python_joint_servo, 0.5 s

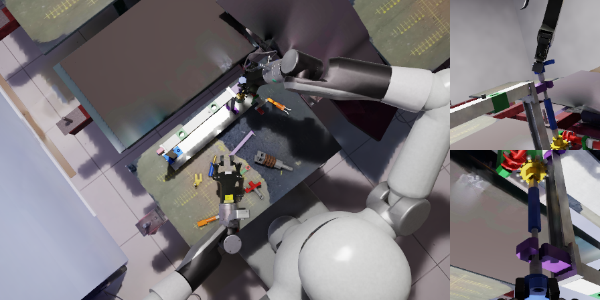R joints 135 44 -130 -91 -67 -54 -8, 517 -158 232, 38 31 -87, -65 76 -1, 21. L joints -70 51 125 -124 -34 -20 57, 375 20 129, 79 -62 4, -59 -77 -23, 23. Camera 329 67 1302, 6 -5 -100, -63 -77 0
right.servo_j([2.356, 0.761, -2.269, -1.588, -1.172, -0.942, -0.140])
right.gripper.move(0.021)
left.servo_j([-1.228, 0.885, 2.181, -2.168, -0.601, -0.348, 0.991])
left.gripper.move(0.023)

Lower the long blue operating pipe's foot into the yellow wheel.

right.servo_j([2.332, 0.768, -2.278, -1.605, -1.172, -0.913, -0.121])
right.gripper.move(0.000)
